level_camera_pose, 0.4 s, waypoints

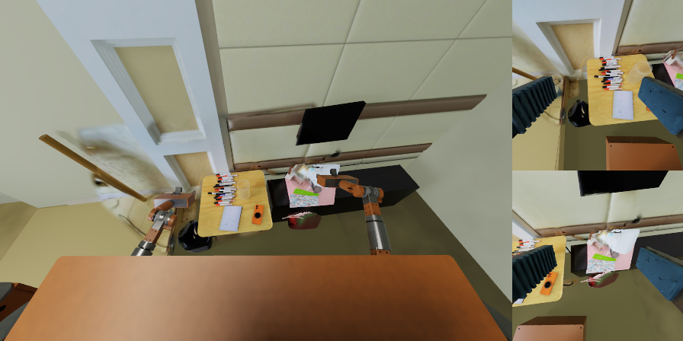R 395 742 539, 1 68 73, 100 1 -1, 88. L -383 799 462, -1 69 72, 100 -1 2, 88. Base. Camera 1281, 1 79 62, 100 -1 0
R599686385501568573600501499088 L404700365499569572600499502088 B500500500

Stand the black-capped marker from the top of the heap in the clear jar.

B520503494
